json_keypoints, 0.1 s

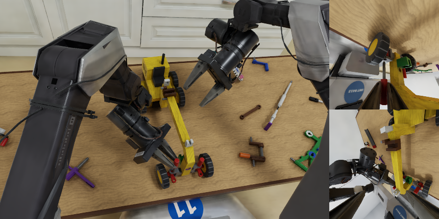R 331 -31 495, -48 72 -50, -14 -63 -77, 76. L 204 41 395, -57 -66 -49, 76 -65 -1, 11. Camera -39 181 992, 54 -20 -81, -19 -97 12
{"right": {"points": [388.8, -117.5, 554.7, 338.3, -0.8, 531.4, 324.4, -61.2, 457.8]}, "left": {"points": [273.3, 120.0, 453.7, 216.2, 30.7, 395.3, 192.5, 51.2, 395.6]}}

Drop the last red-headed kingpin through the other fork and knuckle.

{"right": {"points": [388.8, -117.5, 555.0, 338.4, -0.5, 531.9, 324.4, -61.5, 457.6]}, "left": {"points": [275.4, 121.8, 453.7, 214.9, 35.5, 395.4, 199.7, 48.4, 395.5]}}
